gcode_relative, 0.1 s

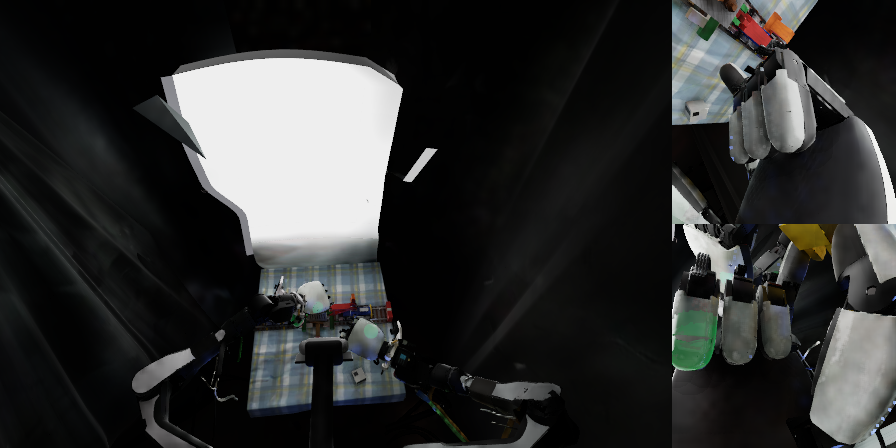R 342 -81 188, 3 52 -85, -42 -77 -49, 22, tips 53 102 64, 60 55 69, 27 85 -6, 44 78 -15, 57 75 -29. L 431 55 157, -32 -12 -94, 52 -85 -7, 51, tips 36 -111 74, 41 -37 81, 19 -77 4, 34 -75 -9, 48 -74 -22. Camera -47 -45 1183, 64 0 -77, -3 -100 -3

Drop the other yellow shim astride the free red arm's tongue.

T1 G91 G1 X1.8 Y4.4 Z2.9 A0.5 B-2.7 C2.7 S5.5
T2 G91 G1 X-1.0 Y-1.5 Z2.0 A-0.5 B3.9 C1.1 S64.7
T2 M100 (thumb) -0.2 -1.0 0.1
T2 M100 (index) -0.1 1.0 0.2
